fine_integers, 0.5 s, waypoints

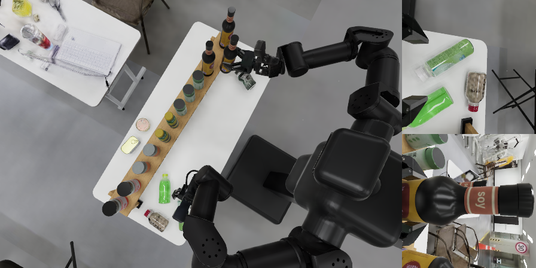R 532 -294 280, 95 13 -27, 14 -99 0, 63. L 373 373 154, 2 54 -84, 100 4 5, 81. Camera 397 176 1124, 7 -12 -99, -86 -51 0
53175,-29368,28038,-24334,-1687,-18440,6250,37323,37283,15400,-18601,-19667,-5968,8124

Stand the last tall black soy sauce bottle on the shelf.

57431,-34255,25793,-24990,-42,-19060,3721,36404,39816,12670,-15852,-21561,-4804,8142
